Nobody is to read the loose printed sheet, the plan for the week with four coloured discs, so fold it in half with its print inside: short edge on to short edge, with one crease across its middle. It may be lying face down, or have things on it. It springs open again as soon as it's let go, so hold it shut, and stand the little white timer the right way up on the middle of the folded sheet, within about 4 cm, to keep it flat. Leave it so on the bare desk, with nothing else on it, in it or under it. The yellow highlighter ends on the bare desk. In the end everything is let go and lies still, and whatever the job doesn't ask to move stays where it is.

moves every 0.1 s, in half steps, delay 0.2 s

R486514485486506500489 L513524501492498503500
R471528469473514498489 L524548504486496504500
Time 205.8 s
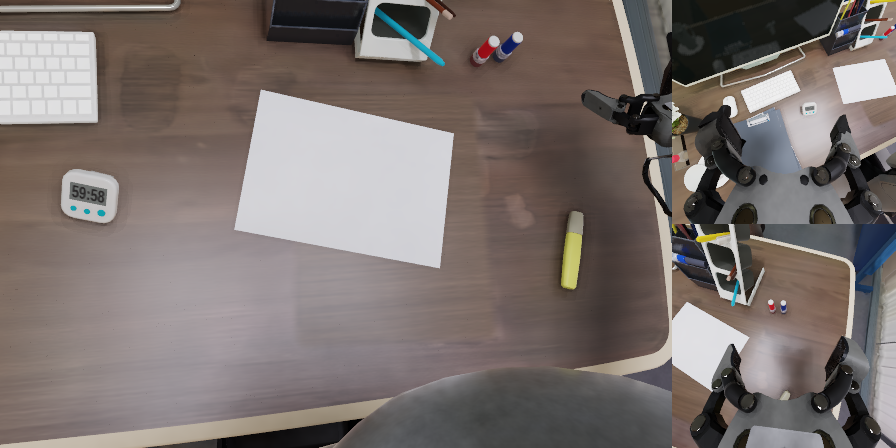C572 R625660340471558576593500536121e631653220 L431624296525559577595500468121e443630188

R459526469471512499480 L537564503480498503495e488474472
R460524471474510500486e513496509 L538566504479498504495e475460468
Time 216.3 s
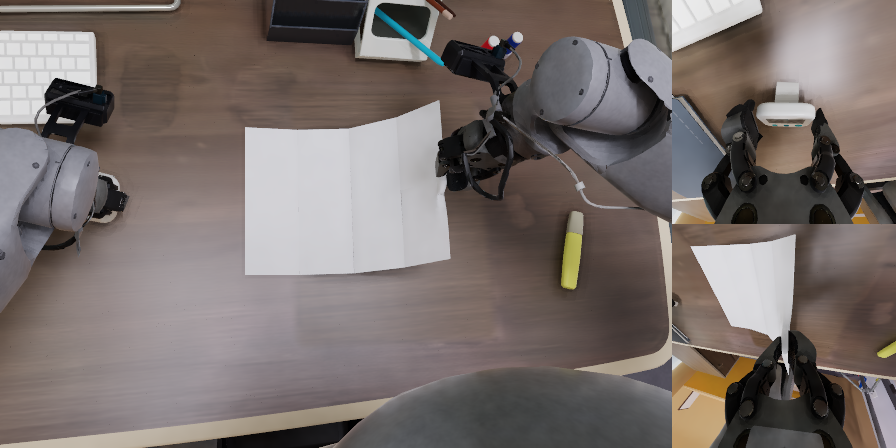C572 R571678310475597498597525503008e651622267 L465707304504598521598500483072e431621222

R506428506504500514493
R505426504502500515493
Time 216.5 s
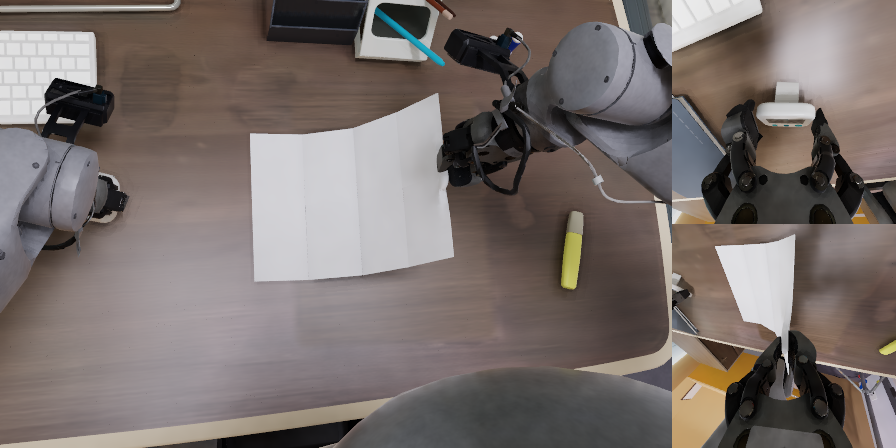C572 R569671310471596497595530505008e652619268 L465707304504598521598500483072e431621222

R507424503501500516493e528462496
R509428506501500516493e530458495
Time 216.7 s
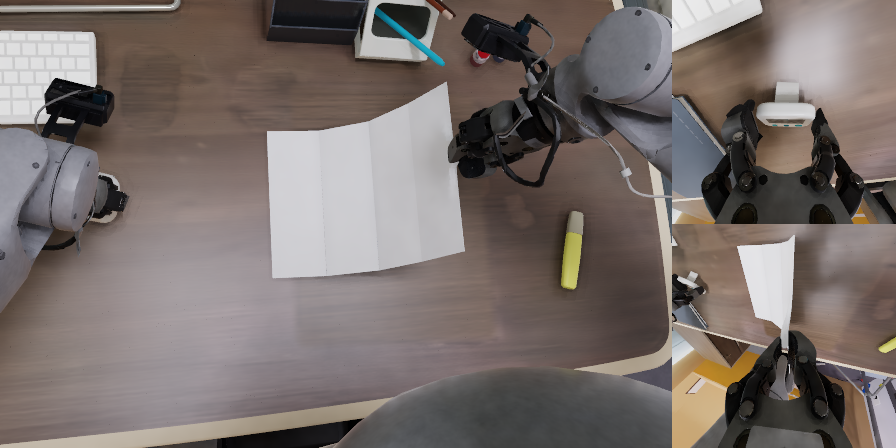C572 R570663310466594498594534505008e655617267 L465707304504598521598500483072e431621222

R514428508501500513493
R510426505500500514493
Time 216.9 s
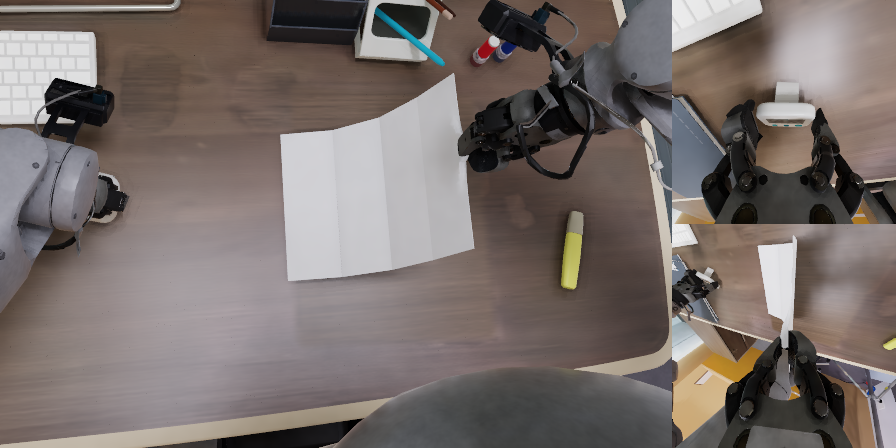C572 R570656310460591497591541505008e657614267 L465707304504598521598500483072e431621222

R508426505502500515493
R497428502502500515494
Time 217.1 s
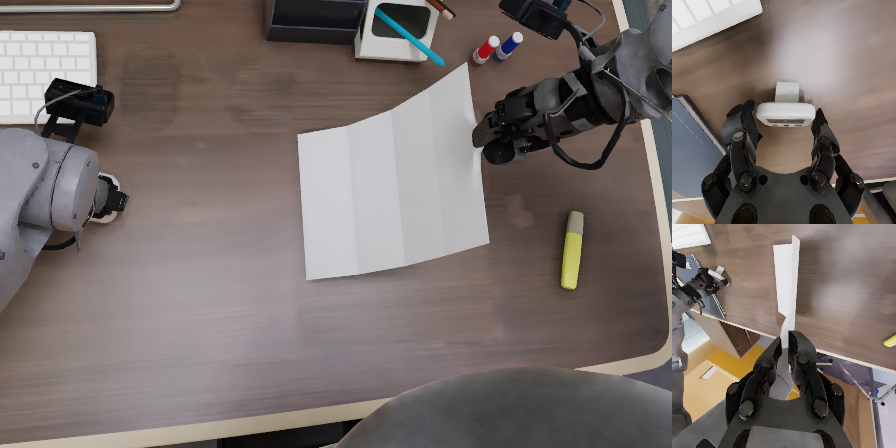C572 R571649310455589496589545505008e660611266 L465707304504598521598500483072e431621222

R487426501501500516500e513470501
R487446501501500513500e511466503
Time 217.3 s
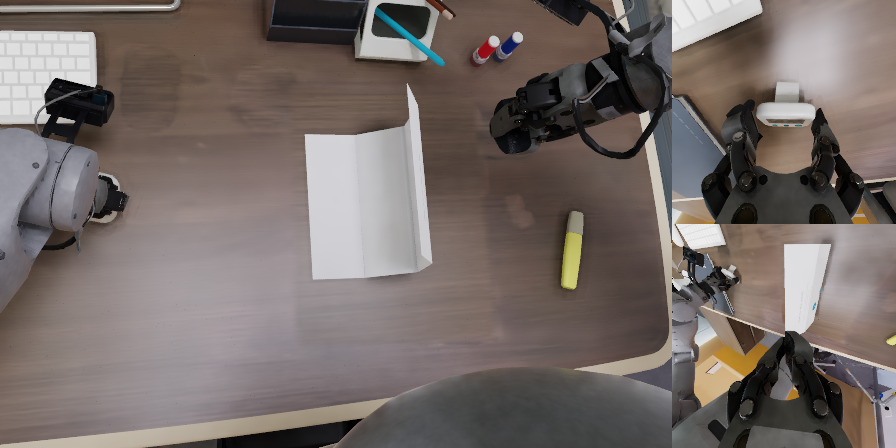C572 R571642310450587496587550505000e661609265 L465707304504598521598500483072e431621222

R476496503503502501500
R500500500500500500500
